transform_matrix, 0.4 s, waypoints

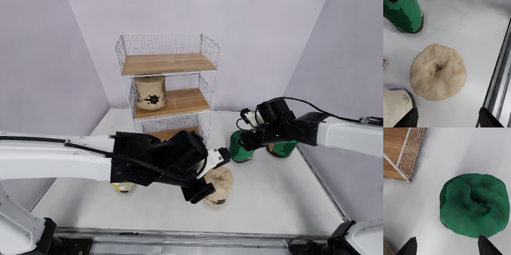R 338 -209 163, 58 24 -78, 43 -90 4, 64. L 148 -39 185, 30 -59 -75, -92 -39 -6, 66. Camera -87 6 590, 76 0 -66, 2 -100 2
right matrix: 0.693 0.425 0.582 0.338 0.351 -0.904 0.243 -0.209 0.630 0.035 -0.776 0.163; gripper: 0.064
left matrix: 0.255 -0.919 0.302 0.148 -0.711 -0.390 -0.585 -0.039 0.655 -0.065 -0.753 0.185; gripper: 0.066

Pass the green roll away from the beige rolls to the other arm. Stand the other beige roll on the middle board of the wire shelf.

right matrix: 0.717 0.387 0.580 0.344 0.309 -0.922 0.233 -0.218 0.625 0.011 -0.781 0.164
left matrix: 0.293 -0.923 0.248 0.143 -0.712 -0.384 -0.588 -0.047 0.638 -0.004 -0.770 0.165
